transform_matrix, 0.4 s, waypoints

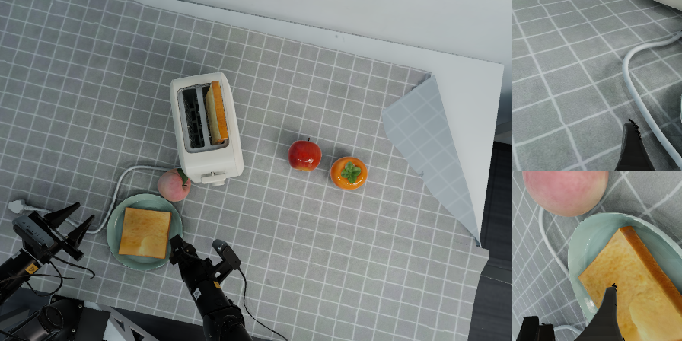R 224 42 79, 43 59 -68, -51 -46 -72, 57. L 251 285 77, 80 -42 -43, -46 -89 1, 39. Camera 348 -94 922, 10 2 -99, 21 -98 1
right matrix: 0.741 -0.514 0.432 0.224 -0.663 -0.463 0.588 0.042 -0.102 -0.722 -0.684 0.079; gripper: 0.057
left matrix: 0.386 -0.460 0.800 0.251 -0.192 -0.888 -0.418 0.285 0.902 0.008 -0.431 0.077; gripper: 0.039

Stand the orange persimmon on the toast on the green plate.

right matrix: 0.863 -0.358 0.357 0.264 -0.501 -0.697 0.512 -0.021 0.065 -0.621 -0.781 0.084; gripper: 0.066
left matrix: 0.386 -0.460 0.800 0.251 -0.192 -0.888 -0.417 0.285 0.902 0.007 -0.431 0.077; gripper: 0.040
